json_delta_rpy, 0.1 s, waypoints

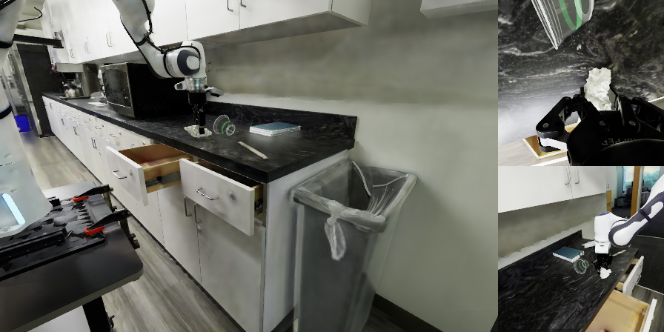R 621 172 40, 3 0 -100, -32 -95 -1, 50. Camera 87 -737 248, 63 70 -34, 74 -67 1

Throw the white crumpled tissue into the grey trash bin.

{"arm": {"position": {"x": -0.8, "y": -9.5, "z": 77.0}, "rotation": {"roll": 0.2, "pitch": 0.9, "yaw": -0.5}, "grip": 0.11}}
